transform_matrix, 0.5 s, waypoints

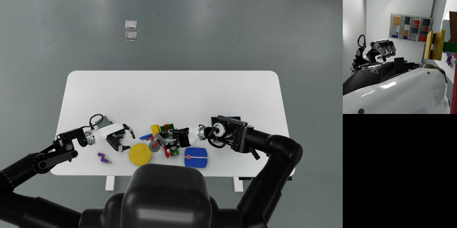R 356 10 224, 16 98 10, 12 8 -99, 15, tips -19 119 200, -20 161 220, -32 110 174, -53 115 167, -72 125 156. L 303 129 282, -39 -81 -45, 92 -32 -23, 38, tips 30 111 190, 32 184 200, 39 126 149, 60 131 142, 82 135 135. Camera 15 -40 1221, 40 1 -92, -2 -100 -2
right matrix: 0.979 0.123 0.160 0.356 -0.171 0.082 0.982 0.010 0.107 -0.989 0.101 0.224; gripper: 0.015; thumb: -0.019 0.119 0.200; index: -0.020 0.161 0.220; middle: -0.032 0.110 0.174; ring: -0.053 0.115 0.167; little: -0.072 0.125 0.156
left matrix: -0.040 0.921 -0.388 0.303 0.498 -0.318 -0.807 0.129 -0.866 -0.225 -0.446 0.282; gripper: 0.038; thumb: 0.030 0.111 0.190; index: 0.032 0.184 0.200; middle: 0.039 0.126 0.149; ring: 0.060 0.131 0.142; little: 0.082 0.135 0.135

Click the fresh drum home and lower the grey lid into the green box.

right matrix: 0.980 0.122 0.160 0.356 -0.171 0.084 0.982 0.011 0.107 -0.989 0.103 0.224; gripper: 0.000; thumb: -0.019 0.118 0.200
left matrix: 0.000 0.883 -0.468 0.288 0.520 -0.400 -0.755 0.098 -0.854 -0.243 -0.459 0.294; gripper: 0.044; thumb: 0.030 0.112 0.190
